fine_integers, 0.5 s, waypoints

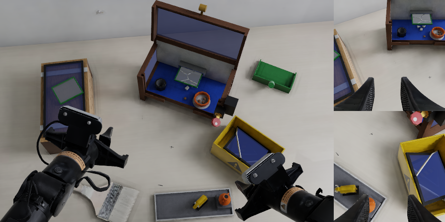R 212 -173 151, 58 33 -75, 49 -87 0, 41. L 332 129 231, 72 -34 -61, -46 -89 -5, 29. Camera 4 33 950, 44 -6 -89, -13 -99 0
21156,-17281,15140,-26808,-7068,-10219,4143,33177,12902,23085,25955,-6661,12980,2947

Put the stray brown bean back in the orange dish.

26126,-23584,27395,-25753,-3204,-15256,4216,40728,2087,16184,25719,-9503,10374,2378
